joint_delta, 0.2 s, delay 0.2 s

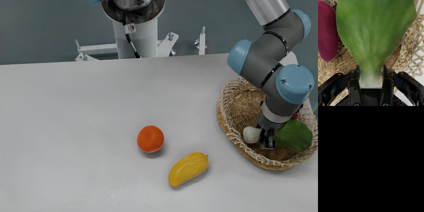R joints 158 -126 -87 -55 90 -42, 382 580 40, 0 0 -100, 94 33 0, 44. Camera 855 461 973, -43 -18 -89, -39 92 0

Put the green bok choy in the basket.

R500498498504500496516
